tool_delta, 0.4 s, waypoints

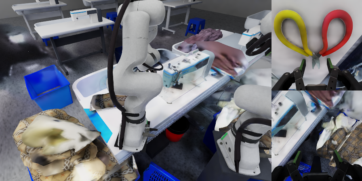R 667 362 753, 9 89 44, 98 0 -20, 86. L 136 726 1103, 24 93 28, -76 0 65, 60. Camera 739, 0 64 77, 100 0 0

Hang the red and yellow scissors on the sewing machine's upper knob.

L500499500500500500460
